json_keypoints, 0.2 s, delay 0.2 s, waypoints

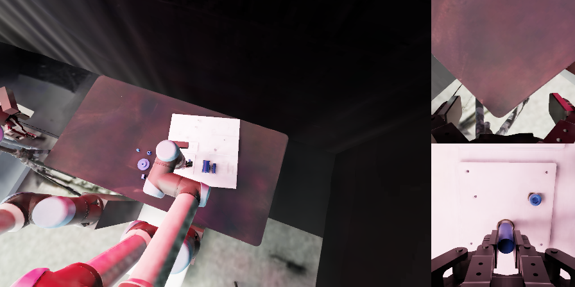R 332 -124 66, 0 0 -100, 21 -98 0, 14. L 271 440 298, 0 0 -100, -67 -75 0, 85. Camera 216 -334 976, 29 9 -95, 30 -96 0
{"right": {"points": [332.6, -124.9, 185.6, 328.4, -107.6, 65.6, 335.6, -141.1, 65.5]}, "left": {"points": [270.8, 439.6, 417.6, 235.9, 400.8, 297.5, 305.8, 479.0, 297.8]}}

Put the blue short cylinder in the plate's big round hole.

{"right": {"points": [332.5, -124.1, 182.7, 329.6, -113.9, 62.8, 333.8, -133.5, 62.7]}, "left": {"points": [271.0, 439.8, 418.1, 236.1, 401.2, 298.0, 306.0, 479.4, 298.3]}}
